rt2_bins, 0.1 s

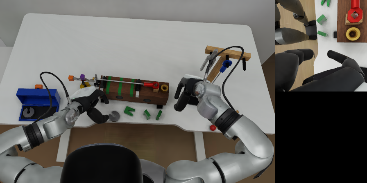R 307 -216 134, -18 32 -93, 96 -14 -24, 28, tips -10 90 191, -11 134 194, -17 98 120, -37 101 116, -58 102 120. L 308 51 69, -2 -54 -84, 100 0 -2, 49, tips -5 71 201, -4 136 206, 5 92 125, 26 97 121, 46 100 126. Camera -22 -13 868, 45 -7 -89, -5 -100 5

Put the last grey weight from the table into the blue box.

0 128 128 128 128 128 128 168 128 128 128 128 128 128 128 128 128 128 128 128 128 128 128 128 127 125 128 127 128 113 128 128 128 128 128 128 128 128 128 128 128 128 128 128 128
